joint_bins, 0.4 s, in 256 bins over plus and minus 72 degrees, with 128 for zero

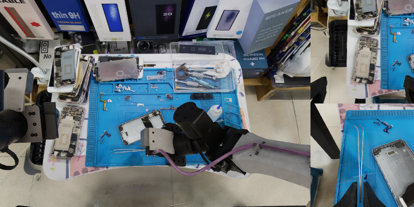R joints 51 104 42 14 -30 -27, 185 57 43, -3 77 -63, 100 2 -1, 7. L joints -6 58 60 -65 -4 -7, 230 297 211, 45 2 -89, 3 -100 0, 86. Camera 80 48 717, 33 -1 -94, -1 -100 0

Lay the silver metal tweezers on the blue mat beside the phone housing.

128 131 128 131 128 128 2 128 128 128 128 128 128 246
